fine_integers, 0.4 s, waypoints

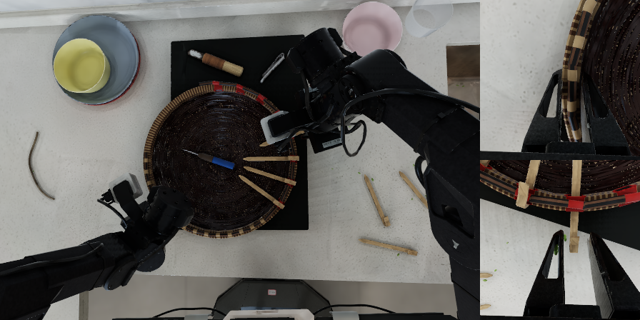R 386 -93 90, -7 25 -97, 97 25 0, 21. L 268 215 47, 42 22 -88, 45 -89 -1, 14. Camera 297 -26 706, 6 9 -99, -6 -99 -10
38562,-9264,8981,-17961,-23058,-2346,2114,26781,21520,4741,-28568,-6751,-7136,1397

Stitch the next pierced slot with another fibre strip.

37737,-5878,9260,-17856,-23138,-2415,2196,26781,21524,4742,-28565,-6755,-7137,0
